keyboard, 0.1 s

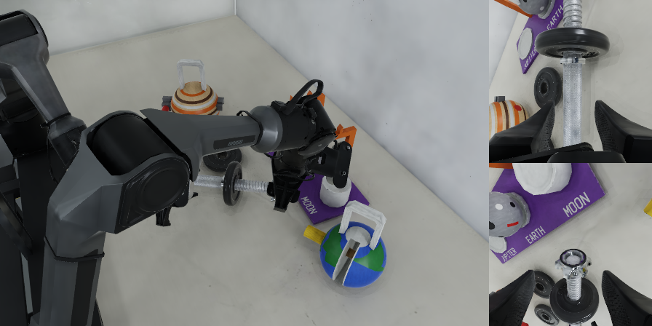R 68 554 515, -7 91 42, -26 39 -89, 70. L -115 601 549, 54 63 56, -10 71 -70, 43. Camera 669, -1 71 71, 100 1 0

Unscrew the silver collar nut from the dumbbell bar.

R> d1 f3 w1
